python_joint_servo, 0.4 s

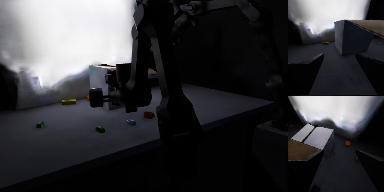R joints 7 112 106 -36 -11 -9, 537 -154 235, 70 27 -66, 36 -93 -1, 86. L joints -11 113 33 70 3 1, 449 148 85, 95 -25 -18, -26 -97 0, 85. Camera -427 708 330, 75 -62 -23, -63 -77 0
right.servo_j([0.116, 1.961, 1.850, -0.630, -0.191, -0.165])
right.gripper.move(0.086)
left.servo_j([-0.199, 1.978, 0.575, 1.217, 0.061, 0.015])
left.gripper.move(0.085)

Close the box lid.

right.servo_j([0.102, 1.939, 1.829, -0.627, -0.204, -0.172])
left.servo_j([-0.219, 1.968, 0.588, 1.195, 0.051, 0.014])
left.gripper.move(0.086)
